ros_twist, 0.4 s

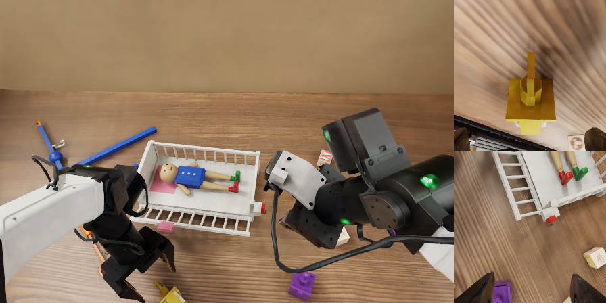R 257 -80 221, 32 43 -84, 89 -45 11, 49. L 180 162 67, -30 -35 -89, 78 -63 -2, 68. Camera 7 -5 703, 60 6 -80, 5 -100 -4

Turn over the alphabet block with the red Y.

right_twist: {linear: {x: 0.000, y: 0.000, z: 0.000}, angular: {x: 0.00, y: 0.00, z: 0.00}}
right_gripper: {position: 0.050}
left_twist: {linear: {x: 0.000, y: 0.002, z: 0.000}, angular: {x: 0.01, y: 0.01, z: 0.00}}
left_gripper: {position: 0.069}
